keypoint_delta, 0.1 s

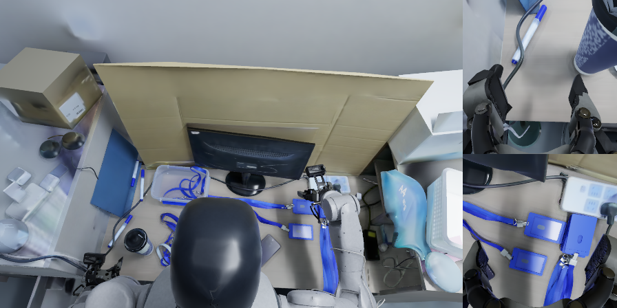R 344 1126 439, -11 81 57, 98 -1 19, 121. L -463 1216 180, 0 58 82, 100 6 -3, 71. Camera 1338, 1 88 47, 100 -1 0

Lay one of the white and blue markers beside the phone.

L471485556477528474529524483
